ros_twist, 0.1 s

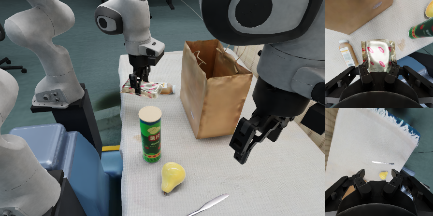R 538 -371 318, -1 0 -100, -89 -45 1, 85. L 341 97 144, 1 0 -100, -46 -89 -1, 64. Camera 330 -603 636, 10 75 -65, 99 -13 0

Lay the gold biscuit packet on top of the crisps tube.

right_twist: {linear: {x: 0.000, y: 0.000, z: 0.000}, angular: {x: 0.00, y: 0.00, z: 0.00}}
right_gripper: {position: 0.085}
left_twist: {linear: {x: 0.020, y: -0.234, z: 0.177}, angular: {x: 0.00, y: 0.00, z: 0.00}}
left_gripper: {position: 0.040}
